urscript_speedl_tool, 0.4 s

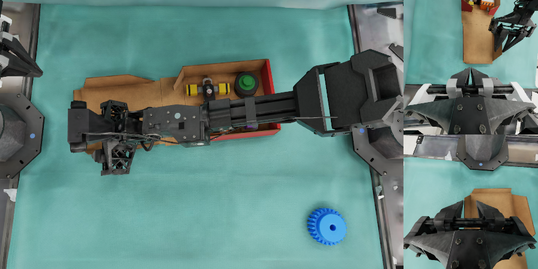R -221 614 107, -72 69 -7, -9 0 100, 35. L -333 534 249, 55 83 -6, 12 -15 -98, 0. Camera 680, 2 98 21, 100 -2 0

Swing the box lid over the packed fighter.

speedl(in_tool([-0.001, 0.000, -0.001, 0.00, 0.00, 0.00]), a=5) # right
rq_move(116) # right
speedl(in_tool([0.000, 0.000, 0.000, 0.00, 0.00, 0.00]), a=5) # left
rq_move(255) # left
